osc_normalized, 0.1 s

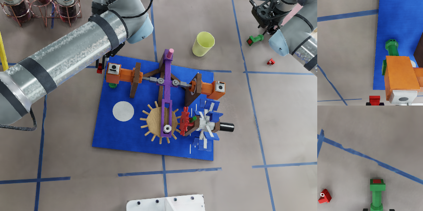R 745 -452 107, 10 -23 -97, 92 39 0, 34. L 529 207 165, -66 10 -74, -14 -99 -1, 14. Camera 152 199 850, 32 -22 -92, -8 -98 20

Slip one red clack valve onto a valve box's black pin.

[-0.001, 0.002, 0.004, 0.000, 0.000, 0.000, 0.23, -0.001, -0.006, 0.001, 0.000, 0.000, 0.000, 1.00]
